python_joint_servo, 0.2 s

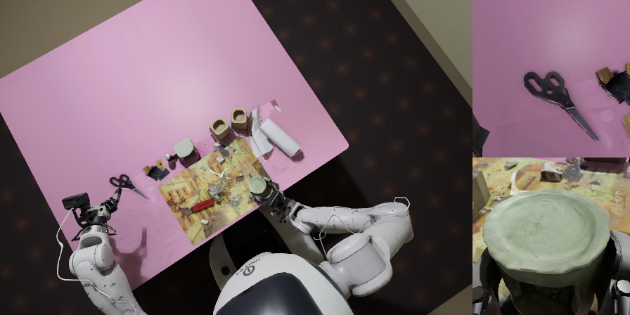R joints -95 -37 30 -101 -46 29 -42, 292 -165 54, 92 38 -12, 38 -93 -1, 74. L joints 69 -56 -90 -97 48 -11 -51, 565 335 232, 80 -25 -54, -28 -96 3, 120. Camera 316 -76 1202, 11 -7 -99, -53 -85 0
right.servo_j([-1.659, -0.637, 0.528, -1.761, -0.807, 0.499, -0.724])
right.gripper.move(0.074)
left.servo_j([1.205, -0.969, -1.563, -1.693, 0.836, -0.194, -0.894])
left.gripper.move(0.120)

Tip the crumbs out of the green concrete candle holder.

right.servo_j([-1.656, -0.720, 0.533, -1.619, -0.829, 0.456, -0.853])
right.gripper.move(0.041)
